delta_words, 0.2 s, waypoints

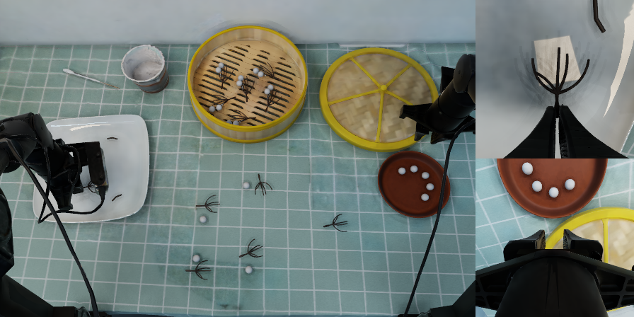R 351 787 371, 0 100 1, -96 -1 27, 24. L -348 815 278, 2 100 -5, 27 -5 -96, 2. Camera 855, -3 92 38, 100 3 0

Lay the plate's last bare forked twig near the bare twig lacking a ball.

R right 0 tipaway 0 open 1 L right 2 up 22 away 9 tipaway 3 tipleft 1 close 2
